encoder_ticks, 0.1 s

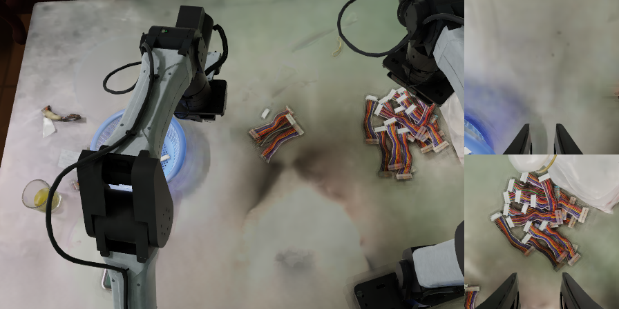R joints -11 87 81 -76 11 51, 276 -320 193, 10 -22 -97, -90 -44 0, 31. L joints -27 135 119 -72 1 -3, 412 15 65, 1 -3 -100, -40 -92 3, 18. Camera 2 -2 864, 37 -1 -93, -30 -95 -11
1919,3032,2966,1185,2175,2633,31,1741,3579,3399,1224,2065,2009,18

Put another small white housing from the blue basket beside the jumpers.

1919,3032,2966,1185,2175,2633,32,1793,3513,3316,1244,2063,1959,24
